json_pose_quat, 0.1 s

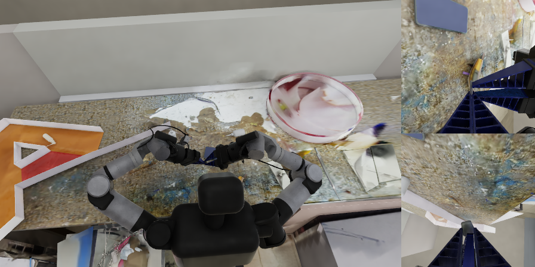R 324 -8 171, 12 71 -70, -98 -2 -18, 17. L 323 11 175, 9 -70 -71, -11 -72 69, 3. Camera -183 46 1166, 57 -3 -82, -8 -100 -2
{"right": {"position": [0.324, -0.008, 0.171], "rotation": [0.328, -0.681, 0.620, 0.212], "gripper": 0.017}, "left": {"position": [0.323, 0.011, 0.175], "rotation": [0.374, 0.925, -0.032, 0.063], "gripper": 0.003}}

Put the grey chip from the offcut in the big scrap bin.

{"right": {"position": [0.323, -0.008, 0.171], "gripper": 0.034}, "left": {"position": [0.322, 0.010, 0.176], "rotation": [0.376, 0.924, -0.031, 0.064], "gripper": 0.000}}
